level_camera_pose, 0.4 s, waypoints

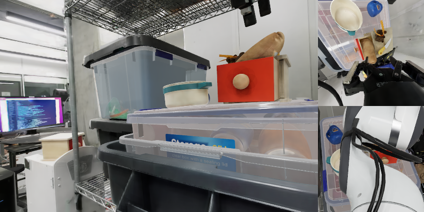R 233 -175 389, 35 88 33, 71 -48 51, 78. Camera 269, 0 2 100, 100 5 0
R558456347535588533571452551078

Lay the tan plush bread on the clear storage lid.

R554458343542587525563452561084
